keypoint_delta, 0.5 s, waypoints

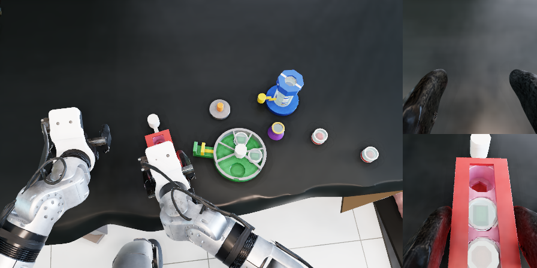R -72 698 203, -23 64 74, 95 0 30, 49. L -220 657 249, -10 65 75, 99 -1 14, 56. Camera 723, 0 94 35, 100 0 0

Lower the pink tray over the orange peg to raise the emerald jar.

R537486511477500464384500458 L479511442596489444642490524
